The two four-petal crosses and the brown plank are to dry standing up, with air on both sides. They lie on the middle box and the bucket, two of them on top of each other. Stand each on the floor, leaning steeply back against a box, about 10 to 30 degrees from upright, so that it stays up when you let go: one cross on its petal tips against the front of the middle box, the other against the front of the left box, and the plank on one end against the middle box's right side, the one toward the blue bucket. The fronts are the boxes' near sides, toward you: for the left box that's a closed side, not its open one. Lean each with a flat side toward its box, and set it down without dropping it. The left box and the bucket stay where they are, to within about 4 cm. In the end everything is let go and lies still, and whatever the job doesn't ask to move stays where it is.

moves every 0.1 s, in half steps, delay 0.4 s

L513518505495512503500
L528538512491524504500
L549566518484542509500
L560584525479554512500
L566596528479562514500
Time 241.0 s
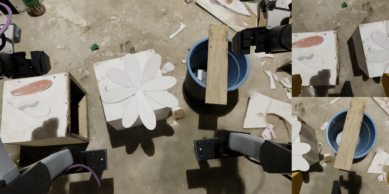C573 R573623330496588547599499511093 L413624314494589545600502508093

L566600528479566514500
L566602524480568516500
L569600523484568517500
L570604517484568517500
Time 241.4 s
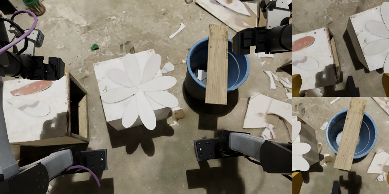C573 R573623330496588547599499511093 L425639317503594533598504479093

L569606514485568515500
L567608510485570515500
L568610506485570515500
L570612498485572515500
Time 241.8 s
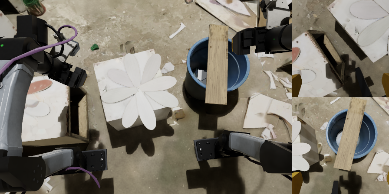C573 R573623330496588547599499511093 L438656319506598520584506446093

L569614494487572516500
L564608489487568514500
L558602486489564512500
L545580489492550511500
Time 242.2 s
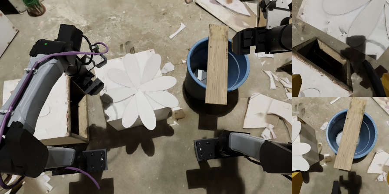C573 R573623330496588547599499511093 L448671319506599510563504422093

L531562488492540509500
L514536491495526505500
L502520490495516505500
L497512487495508505500
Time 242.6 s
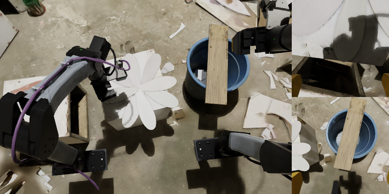C573 R573623330496588547599499511093 L460689317502600503532502405093

L495512483493506505500
L496512481493506505500
L496512481491506504500
L495510483493504505500
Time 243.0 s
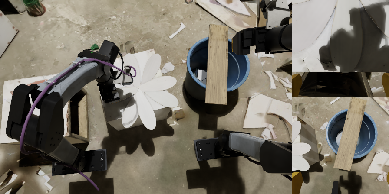C573 R573623330496588547599499511093 L462691319502600504526504403093

L497506487493502505500
L497504487495500503500
L496502489
L496500491
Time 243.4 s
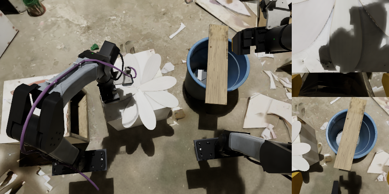C573 R573623330496588547599499511093 L461692318501600503524503403093

L497498493
L497498493
L499498496
hold
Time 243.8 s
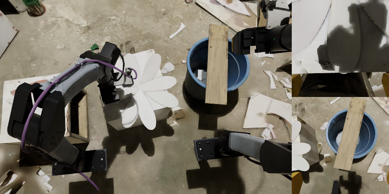C573 R573623330496588547599499511093 L461693317500600502523502403093

hold
hold
hold
L500520502500500500495
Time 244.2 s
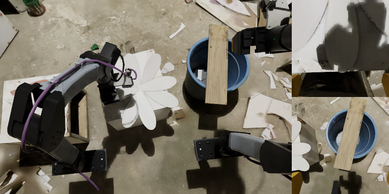C573 R573623330496588547599499511093 L461693316500600501523501403093

L498540500500500500495
L498562502
L502576511
L506570522509500496500
L508560528511500494500
L510544533513500495500
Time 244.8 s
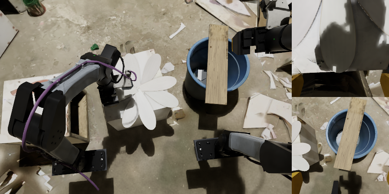C573 R573623330496588547599499511093 L460697313498600497523498403089

L510534533513500495500
L508526528511500494500
L507522524509500496500
L506520520509500496500
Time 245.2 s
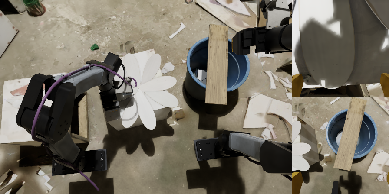C573 R573623330496588547599499511093 L460707313498600496523496403089

L505520517507500497500
L503516517507500497500
L505512517507500497500
L505508517507500497500
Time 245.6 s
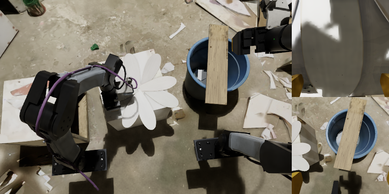C573 R573623330496588547599499511093 L460710314498600498523498403089

L505508517507500497500
L505508517507500497494
L505508517507500497494
L503508515507500497488
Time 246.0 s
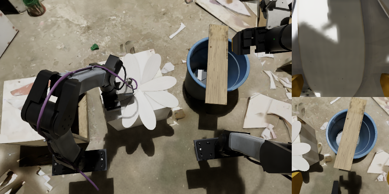C573 R573623330496588547599499511093 L460711314498600498523498403089

L504506511505500497488
L503506505503500496488
L502504500498500498488
L500504500498500498488
L500504500498502498488
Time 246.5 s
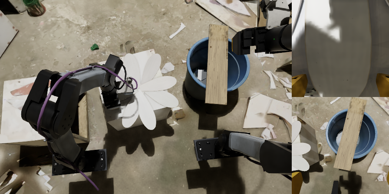C573 R573623330496588547599499511093 L460711316498600501523501403072

L502504498498502498488
L502504498498502498494
L502504498498502498494
L502492498498502498494
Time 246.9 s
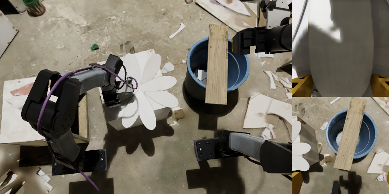C573 R573623330496588547599499511093 L460711316498600501523501403064

L502480498498502498504
L502460498
L504440501
L504428501
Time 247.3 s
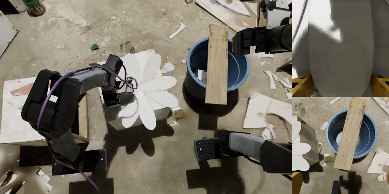C573 R573623330496588547599499511093 L460711316498600501523501403064

L504418503
L505428507
L505442505
L504454503
L505456503
L505456505
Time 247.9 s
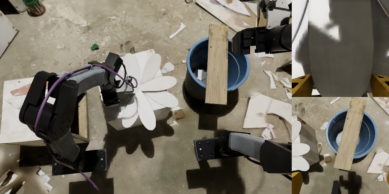C573 R573623330496588547599499511093 L460706316498600500523500403064

L507462508505500497500
L505476503
L502492498
L501500496
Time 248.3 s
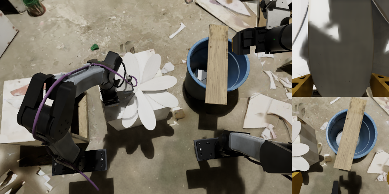C573 R573623330496588547599499511093 L460704315498600500522500403064

hold
hold
L504502503
hold
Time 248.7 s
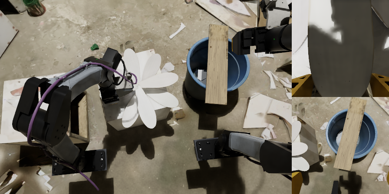C573 R573623330496588547599499511093 L460701316498600501522501403064

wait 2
L491500504498488500500
L483498505494478499500
L464494505488460500500
L445494499481446502500
L429492489475436503500
L421492477469430504500
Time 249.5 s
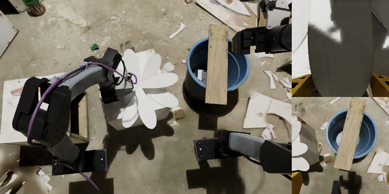C573 R573623330496588547599499511093 L460700316499600501524501403064

L414488464465428501500
L409484455461428500500
L406478444462430498500
L406470440462430496500
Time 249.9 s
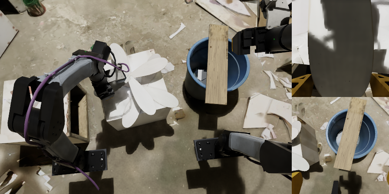C573 R573623330496588547599499511093 L451696320501600497550497414064

L408464434463432492500
L408458432467432491500
L412456433469432492500
L418456434473432494500
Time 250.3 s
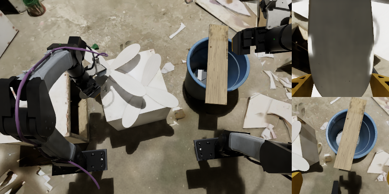C573 R573623330496588547599499511093 L434691317506599485578486439064

L422460443476432497500
L425464448478430499500
L426472452477430501500
L428480454477430501500
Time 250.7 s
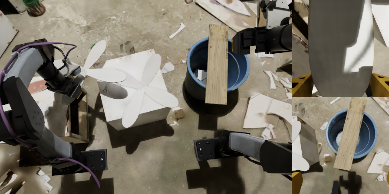C573 R573623330496588547599499511093 L417686310517596478594478474064

L429490457477430501500
L429500457475428501500
L430512455473428501500
L432520453471428500500
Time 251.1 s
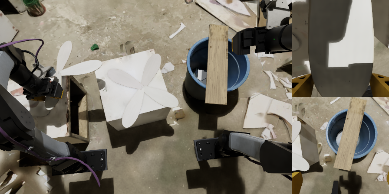C573 R573623330496588547599499511093 L400680305523596482597480514064

L433524451474428499500
L433524451474428499500
L433528449476426499500
L435530448476426497500
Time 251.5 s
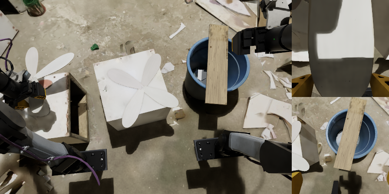C573 R573623330496588547599499511093 L388680302526596486587483546064

L440534445479426494500
L442538447481426492500
L446540446484426488500
L449542449488426487500
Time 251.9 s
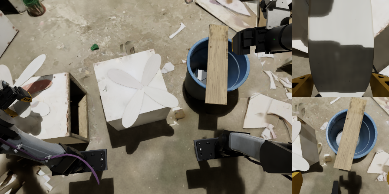C573 R573623330496588547599499511093 L375681295528595491565488575064

L455544450493426486500
L460546449495424485500
L463546451499426484500
L465548454504426480500
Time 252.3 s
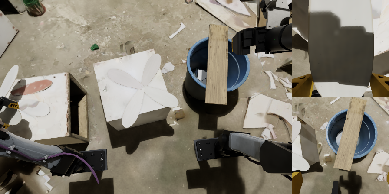C573 R573623330496588547599499511093 L363685285534594499528491596064

L471548455506428479500
L474548458509428477500
L480548461513430476500
L487548465516430473500
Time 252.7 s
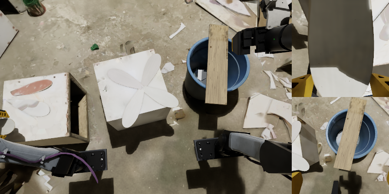C573 R573623330496588547599499511093 L357688277537592512495489599064

L495550466519432469500
L503552468520432465500
L506552471522434464500
L507552475522434462500
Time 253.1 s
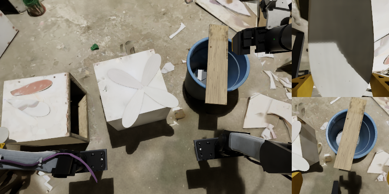C573 R573623330496588547599499511093 L351692268534587535455483588064

L509550477525434460500
L510550480525434458500
L512552484525434456500
L511552486526436454500
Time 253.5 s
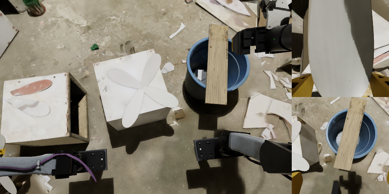C573 R573623330496588547599499511093 L349696262530580552430481569064

L512554490527436450500
L514556493527438448500
L517558495528438445500
L519558498529440441500
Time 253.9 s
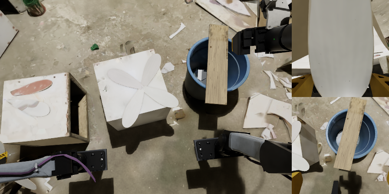C573 R573623330496588547599499511093 L347701257521569569410486542064

L522558501529442439500
L524558503530444437500
L527560506530446433500
L527562508531446431500
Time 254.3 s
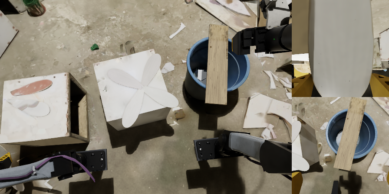C573 R573623330496588547599499511093 L347708254510556582401504509064

L530568512533448429500
L532572515533450429500
L532584525530458437500
L530594531526464444500
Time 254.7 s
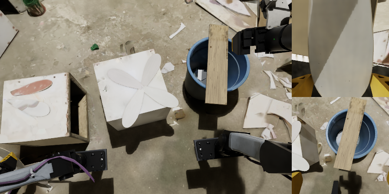C573 R573623330496588547599499511093 L348714253502546589404525489064

L528586532521476457500
L526572534517484469500
L523546525513490476500
L518526522510494482500
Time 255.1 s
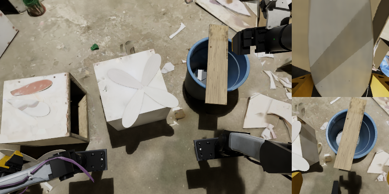C573 R573623330496588547599499511093 L349725254494536593417549475064

L519516518508494483500
L523514517508496483500
L525514517508496483500
L529512518510498482500
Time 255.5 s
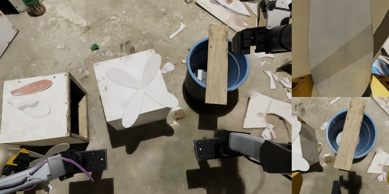C573 R573623330496588547599499511093 L350733256490533594421555472064

L529512518508498483500
L528510514507498485500
L519504508504500491500
L506500501
